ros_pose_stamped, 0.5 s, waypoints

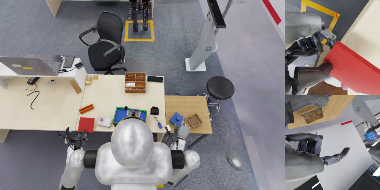R 329 -333 170, 85 -2 -52, 46 -43 78, 97, tips 54 88 122, 46 202 105, 15 109 55, -1 115 59, -24 114 57. L 284 442 56, 82 -58 -5, -17 -32 93, 5, tips 38 -124 80, 42 -130 123, 17 -105 64, 1 -110 63, -23 -110 63. Camera -118 -38 1402, 48 0 -88, 1 -100 0
right_pose: {position: {x: 0.3292, y: -0.3331, z: 0.1698}, orientation: {x: 0.740, y: 0.460, z: 0.410, w: 0.269}}
right_gripper: {position: 0.0970}
right_thumb: {thumb_x: 0.0537, thumb_y: 0.0878, thumb_z: 0.1220}
right_index: {index_x: 0.0460, index_y: 0.2019, index_z: 0.1046}
right_middle: {middle_x: 0.0153, middle_y: 0.1090, middle_z: 0.0547}
right_ring: {ring_x: -0.0007, ring_y: 0.1154, ring_z: 0.0592}
right_little: {little_x: -0.0244, little_y: 0.1139, little_z: 0.0572}
left_pose: {position: {x: 0.2837, y: 0.4420, z: 0.0557}, orientation: {x: 0.694, y: 0.210, z: 0.423, w: 0.543}}
left_gripper: {position: 0.0054}
left_thumb: {thumb_x: 0.0381, thumb_y: -0.1242, thumb_z: 0.0797}
left_index: {index_x: 0.0419, index_y: -0.1304, index_z: 0.1229}
left_middle: {middle_x: 0.0168, middle_y: -0.1051, middle_z: 0.0639}
left_ring: {ring_x: 0.0011, ring_y: -0.1098, ring_z: 0.0632}
left_little: {little_x: -0.0225, little_y: -0.1100, little_z: 0.0626}

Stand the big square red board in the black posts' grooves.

left_pose: {position: {x: 0.2996, y: 0.3858, z: 0.0940}, orientation: {x: 0.795, y: -0.063, z: 0.399, w: 0.452}}
left_gripper: {position: 0.0000}
left_thumb: {thumb_x: 0.0382, thumb_y: -0.1242, thumb_z: 0.0800}
